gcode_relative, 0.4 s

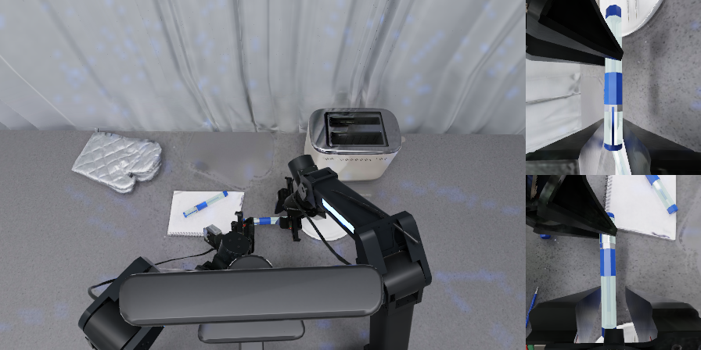R 372 -65 98, 2 44 -90, 100 0 2, 29. L 360 9 100, 78 -31 -54, -55 6 -83, 18. Camera 70 -19 929, 47 -1 -89, -6 -100 -2

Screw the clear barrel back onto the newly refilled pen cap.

T1 G91 G1 X0.5 Y-0.4 Z0.7 A0.3 B-0.1 C-0.3 S31.9
T2 G91 G1 X0.5 Y0.4 Z0.3 A0.1 B-0.1 C0.2 S0.0
